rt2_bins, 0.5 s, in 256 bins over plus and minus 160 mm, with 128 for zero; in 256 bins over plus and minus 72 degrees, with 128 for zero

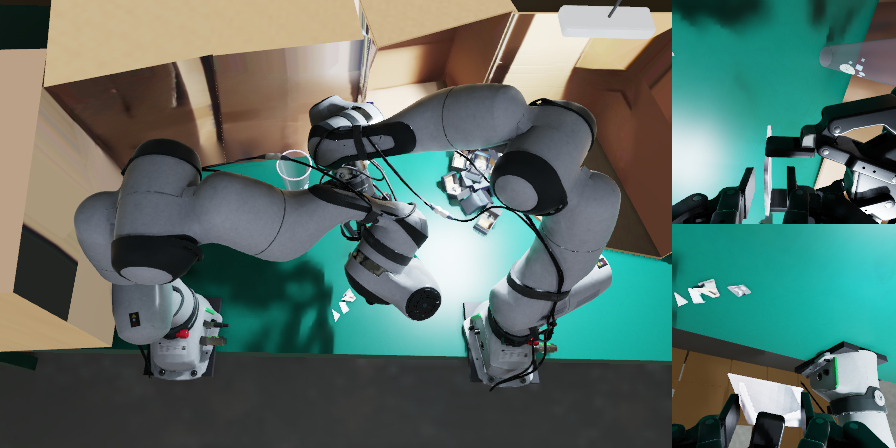R 167 -81 180, -65 -40 -64, 52 -85 0, 54. L 158 -87 184, 65 14 -75, 65 41 64, 30. Camera -300 29 1284, 42 -1 -91, 2 -100 1

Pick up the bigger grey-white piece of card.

0 128 128 128 128 128 128 214 128 128 127 129 128 128 255
